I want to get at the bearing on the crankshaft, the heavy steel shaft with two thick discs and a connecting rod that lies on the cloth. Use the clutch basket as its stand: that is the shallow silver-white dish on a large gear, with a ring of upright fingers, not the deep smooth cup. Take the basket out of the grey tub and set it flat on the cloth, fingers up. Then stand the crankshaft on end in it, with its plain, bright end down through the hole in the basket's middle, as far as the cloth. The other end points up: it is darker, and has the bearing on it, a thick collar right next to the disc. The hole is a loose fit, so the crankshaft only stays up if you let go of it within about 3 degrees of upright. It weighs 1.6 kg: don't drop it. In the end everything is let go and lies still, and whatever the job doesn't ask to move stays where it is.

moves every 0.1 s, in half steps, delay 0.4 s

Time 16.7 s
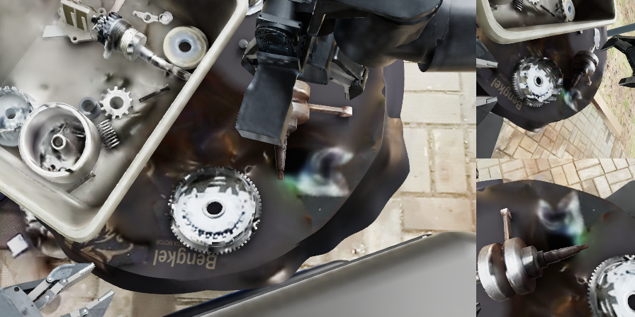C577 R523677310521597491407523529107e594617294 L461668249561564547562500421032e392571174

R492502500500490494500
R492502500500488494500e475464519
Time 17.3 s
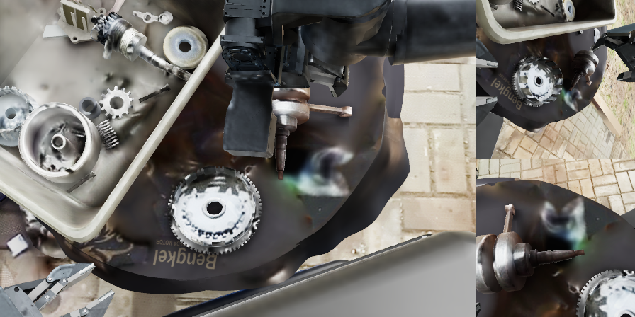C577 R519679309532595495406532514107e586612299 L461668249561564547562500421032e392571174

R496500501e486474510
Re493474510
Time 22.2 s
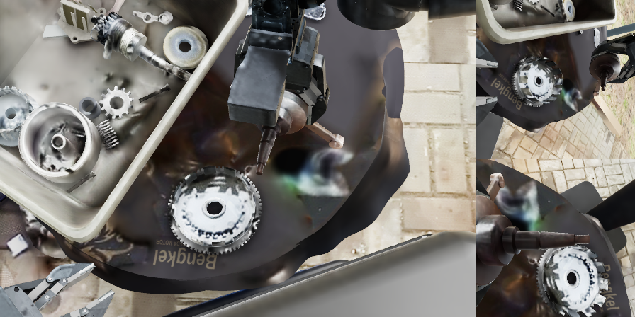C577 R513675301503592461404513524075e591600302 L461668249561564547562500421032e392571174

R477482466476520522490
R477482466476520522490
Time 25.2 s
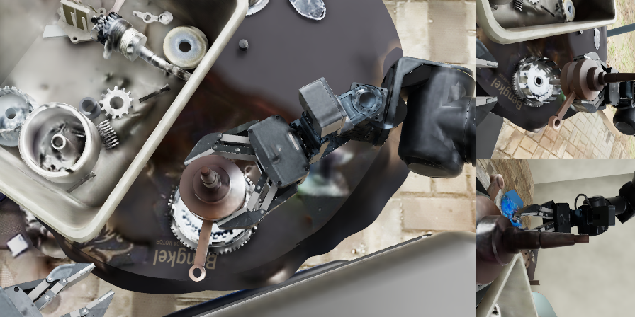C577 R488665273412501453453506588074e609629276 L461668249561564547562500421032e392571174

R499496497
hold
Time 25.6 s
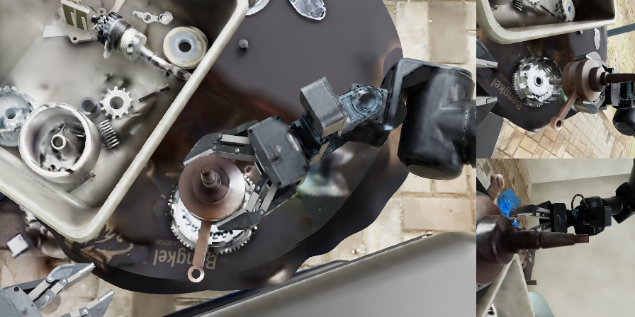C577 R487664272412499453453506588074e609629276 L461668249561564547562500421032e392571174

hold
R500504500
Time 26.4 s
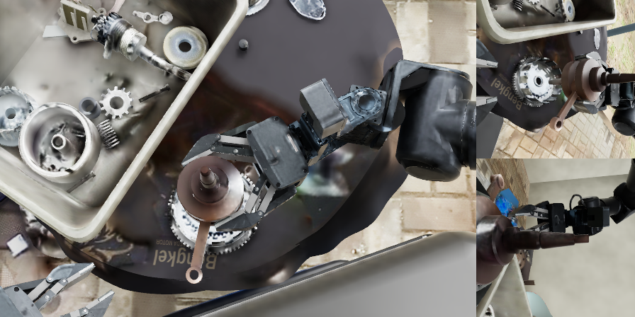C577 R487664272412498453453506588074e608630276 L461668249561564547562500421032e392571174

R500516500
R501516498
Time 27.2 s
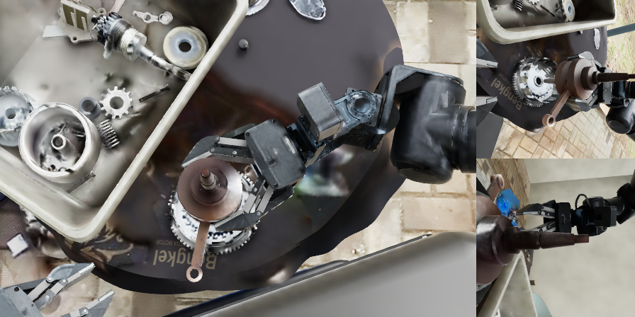C577 R487668272412498453453505588074e606632275 L461668249561564547562500421032e392571174

R503514499
R503514499
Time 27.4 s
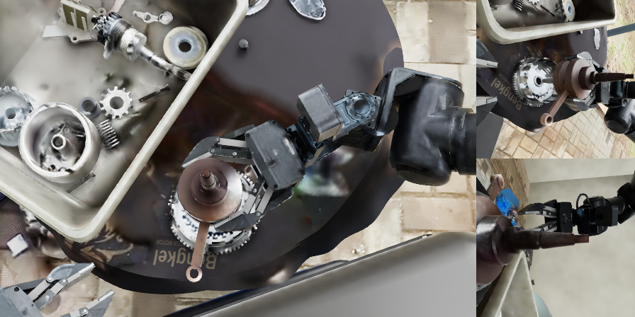C577 R486669272412497453453505588074e605633275 L461668249561564547562500421032e392571174

R501514496
R501516496
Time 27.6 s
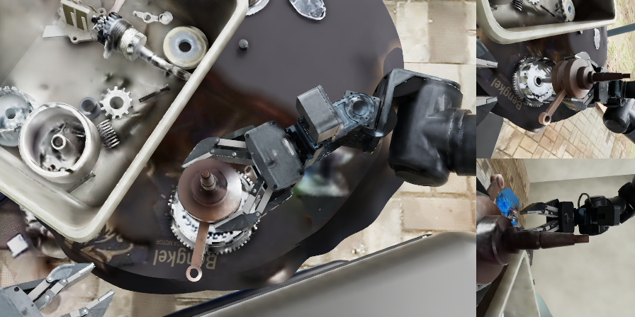C577 R486670273412497453453504588074e605633275 L461668249561564547562500421032e392571174

R501518496
R503518499
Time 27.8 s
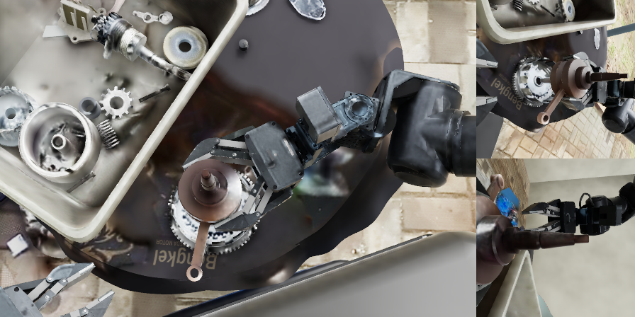C577 R486671273412497453453505588074e604634274 L461668249561564547562500421032e392571174

R501516496
R501516496
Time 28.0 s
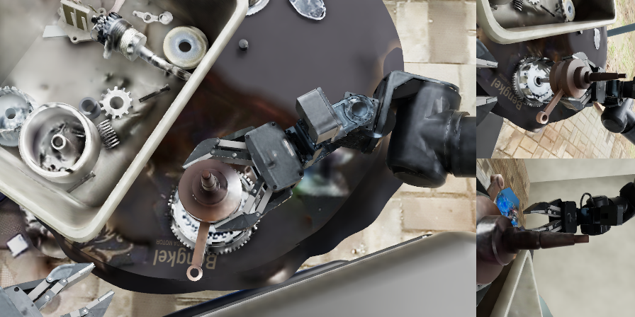C577 R486671273412497453453504588074e604634274 L461668249561564547562500421032e392571174

R501516496
R503514497
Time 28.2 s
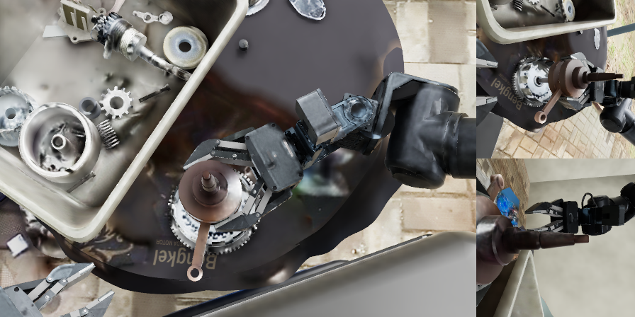C577 R486673273412497453453504588074e604635274 L461668249561564547562500421032e392571174

R503514497
R501516498
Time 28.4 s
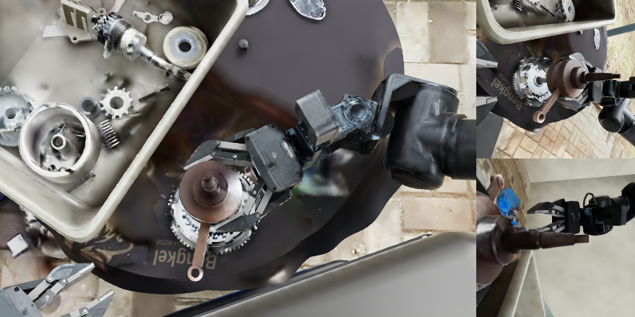C577 R486673273412497453453504588074e603635274 L461668249561564547562500421032e392571174

R501518498
R501516496
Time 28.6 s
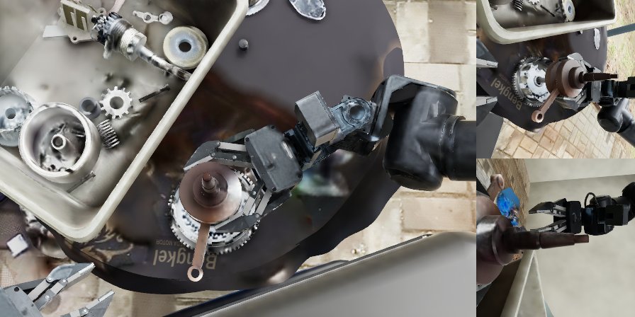C577 R486674273412497453453504588074e603636273 L461668249561564547562500421032e392571174

R503514497
R503514497
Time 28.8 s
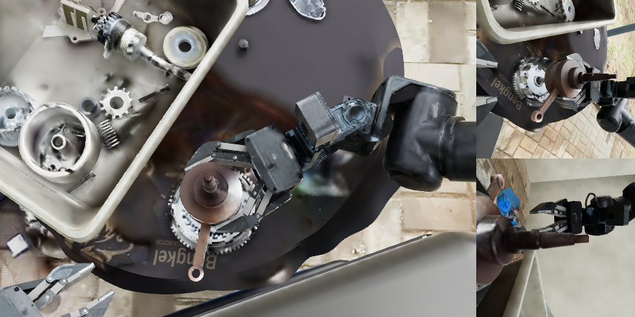C577 R487675273412497453453504588074e602636273 L461668249561564547562500421032e392571174

R501516496e495510490
R501518498e495510488
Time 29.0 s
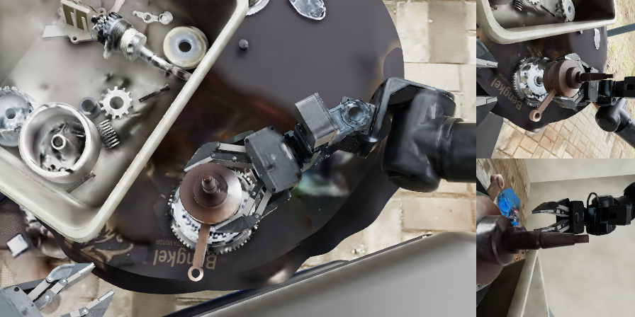C577 R486676273412497453453504588074e602636273 L461668249561564547562500421032e392571174

R503522499
R500500500500500500490
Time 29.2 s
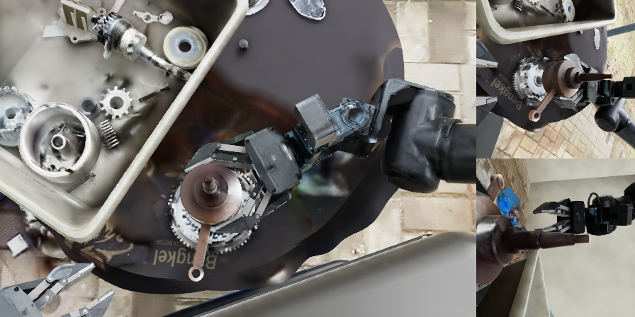C577 R486677273412497453453504588074e601637273 L461668249561564547562500421032e392571174

hold
hold
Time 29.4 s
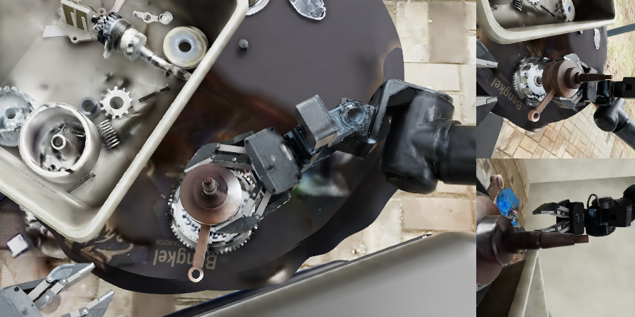C577 R486676272412496453453503588074e601638272 L461668249561564547562500421032e392571174

R502506501
R502506501
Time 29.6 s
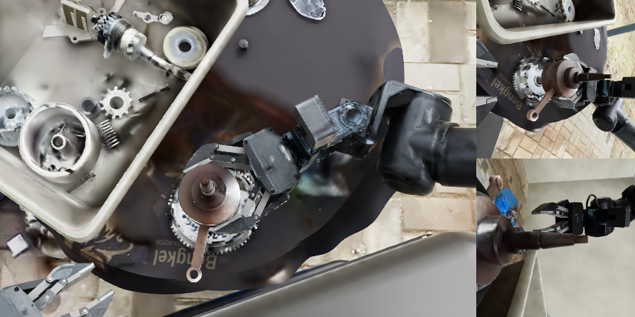C577 R486676272412495453452503588074e600638271 L461668249561564547562500421032e392571174

R500504500
R500504500
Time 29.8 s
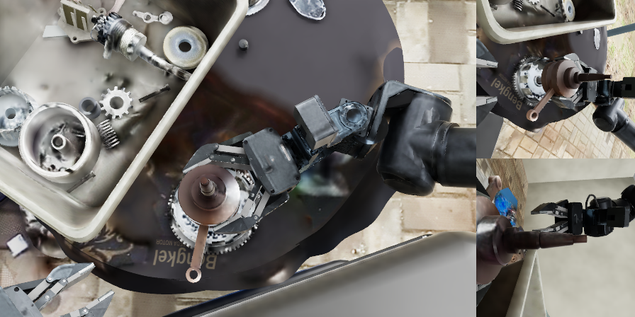C577 R486676272412495453453503588074e601638271 L461668249561564547562500421032e392571174

R503504503497500501490
R505502506494500505490
R503504505495502503490
R499508502
R500508500
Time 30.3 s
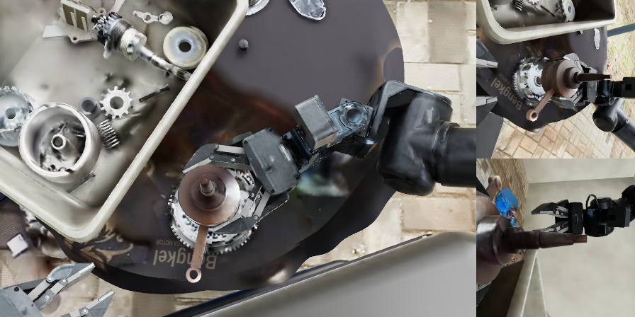C577 R486676272412495453452503588074e600638271 L461668249561564547562500421032e392571174

R500506500
R500506500
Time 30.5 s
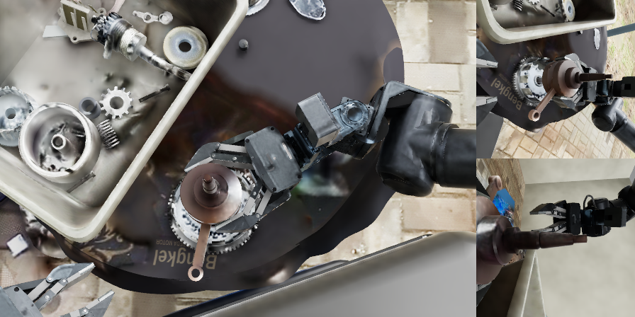C577 R487676273412493452452504588074e600639271 L461668249561564547562500421032e392571174

R500506500
R500506500
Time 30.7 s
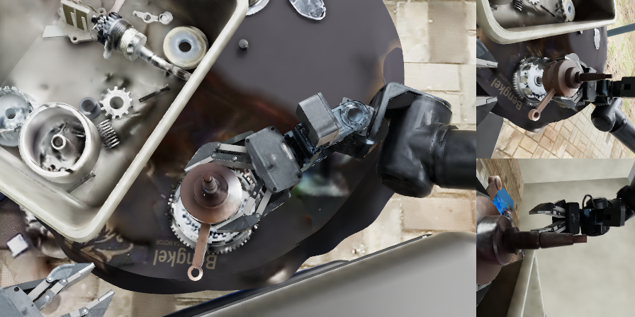C577 R486676273412492453452504588074e600639271 L461668249561564547562500421032e392571174

R502506501
R502506501
R500504500
R500504500
R502504501
R500504500
hold
R500504500500500500533
R502504501500500500533
R503504499501498498529
R501500496500498500512
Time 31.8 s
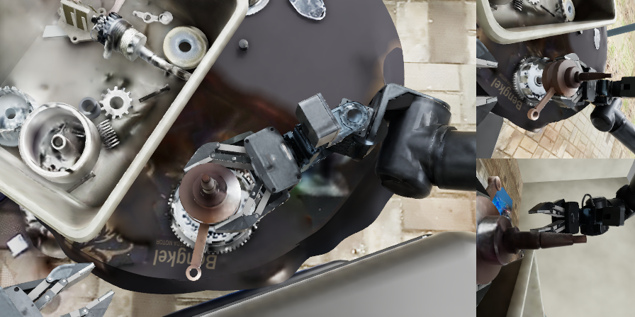C577 R486676273412492453453504588074e599639271 L461668249561564547562500421032e392571174

R501500496
hold
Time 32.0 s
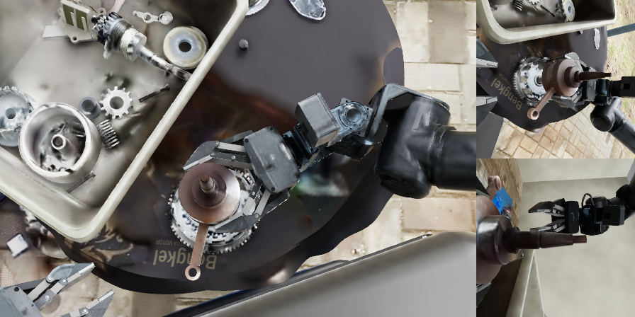C577 R486676273412492454453504588085e599639271 L461668249561564547562500421032e392571174

hold
hold
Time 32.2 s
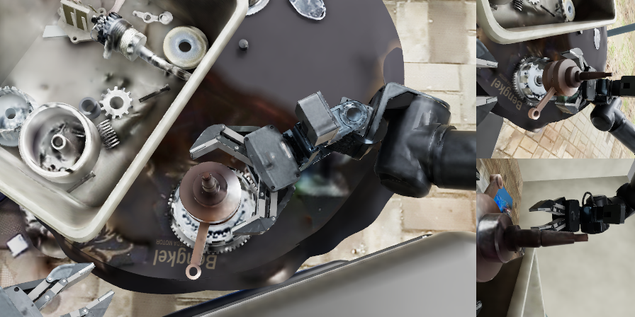C577 R486676274412492454453504588106e599639271 L461668249561564547562500421032e392571174

R522496511
R545492522
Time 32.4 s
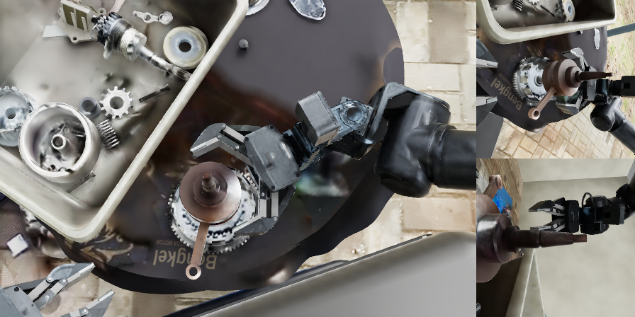C577 R486676273412492453453504588107e599639271 L461668249561564547562500421032e392571174

R552492529
R542490526
R534490519
R521494513
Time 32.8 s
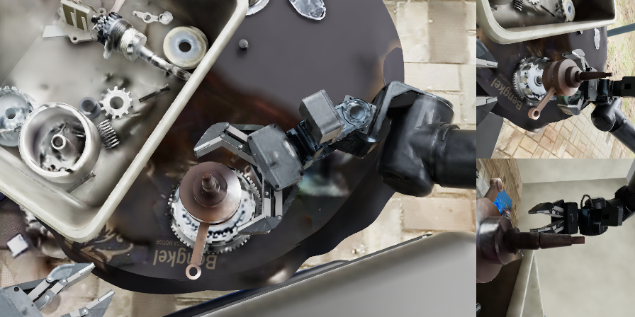C577 R489676274412492453452504588107e601639271 L461668249561564547562500421032e392571174

R515496511
R515494511
